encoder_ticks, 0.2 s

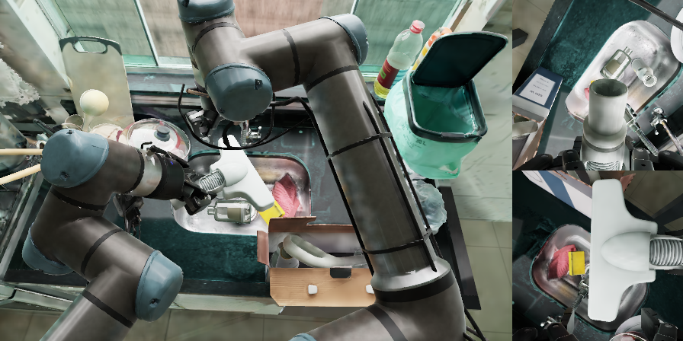R joints 114 -58 38 -70 -90 -11, 582 101 552, 0 -1 -100, -57 82 0, 74. L joints 63 -104 111 -123 -104 25, 469 139 510, 29 -41 -87, 82 57 0, 44. Camera 185 15 1135, 47 2 -88, 5 -100 0
3345,1393,2479,1254,1023,1924,74,2763,864,3306,646,870,2332,44

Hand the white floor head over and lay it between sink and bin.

3344,1390,2482,1251,1023,1923,75,2763,864,3306,645,870,2332,4
